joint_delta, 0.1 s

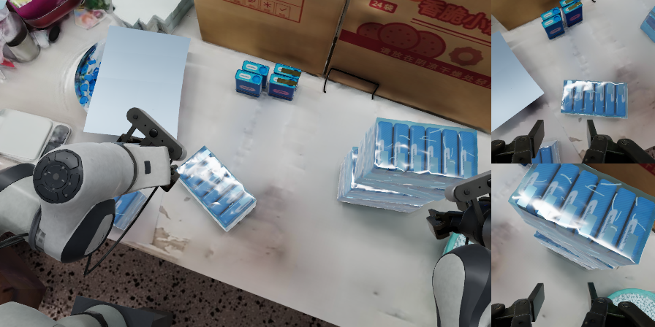R joints 7 -40 -22 -139 -4 119 -44, 421 -413 419, 34 11 -93, 52 -85 9, 53. L joints -16 -42 -3 -148 -3 129 14, 411 166 392, 37 -13 -92, -50 -86 -7, 53. Camera 199 -55 1237, 27 6 -96, 21 -98 0

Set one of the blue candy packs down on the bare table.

R528560473569498463433499 L468566496555485506533501
